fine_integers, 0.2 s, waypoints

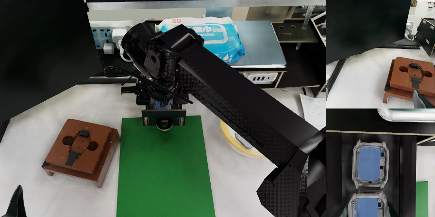R 479 1 90, 39 -2 -92, -2 -100 1, 37. L 249 298 146, 99 -4 -12, -4 -100 3, 88. Camera 72 19 604, 59 -3 -80, -5 -100 0
47883,64,8991,30665,-355,6221,3663,24865,29785,14607,23128,-201,20588,8780

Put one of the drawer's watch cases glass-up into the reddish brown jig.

47883,64,11491,30595,-309,6175,2552,25614,24742,15607,22834,767,17920,4778
